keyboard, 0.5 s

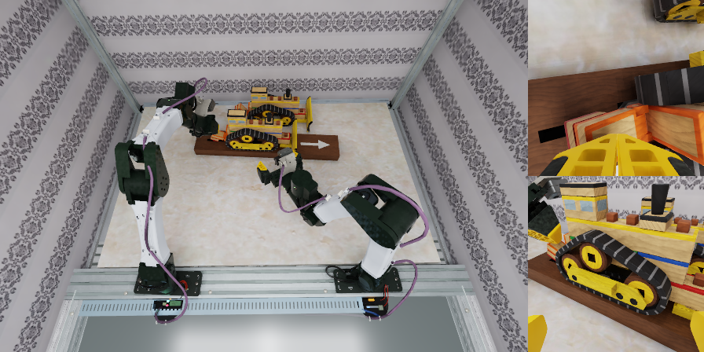R 26 716 471, -46 10 88, 89 0 46, 93. L -194 746 621, 43 83 35, 90 -38 -22, 0. Camera 848, -1 87 49, 100 1 0

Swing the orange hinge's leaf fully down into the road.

L> a6 f12
